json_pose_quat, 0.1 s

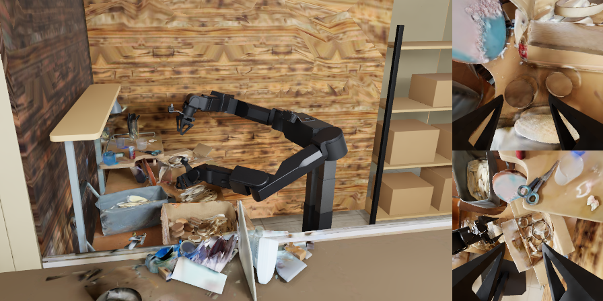R 640 -323 268, 42 -1 -91, -4 -100 0, 61. L 672 -194 36, 32 -71 -63, -91 -41 0, 76. Base. Camera 1172 1535 864, -36 -87 -34, -92 39 0
{"right": {"position": [0.640, -0.323, 0.268], "rotation": [0.004, 0.977, -0.017, 0.213], "gripper": 0.061}, "left": {"position": [0.672, -0.194, 0.036], "rotation": [0.233, 0.758, -0.489, 0.362], "gripper": 0.076}, "base": [0.000, 0.000, 0.000]}

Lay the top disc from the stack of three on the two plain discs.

{"right": {"rotation": [0.004, 0.977, -0.018, 0.212], "gripper": 0.062}, "left": {"position": [0.676, -0.194, 0.035], "rotation": [0.232, 0.759, -0.487, 0.365], "gripper": 0.078}}
